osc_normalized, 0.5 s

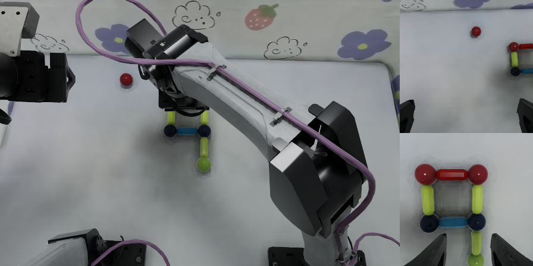R 331 42 137, 23 -8 -97, 2 -100 9, 37. L 279 271 317, 47 -1 -88, -3 -100 0, 90. Camera 45 -3 726, 34 4 -94, 4 -100 -3

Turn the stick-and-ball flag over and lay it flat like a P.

[0.040, 0.260, -0.167, -0.032, 0.072, -0.007, 0.19, 0.000, 0.000, 0.000, 0.000, 0.000, 0.000, -1.00]
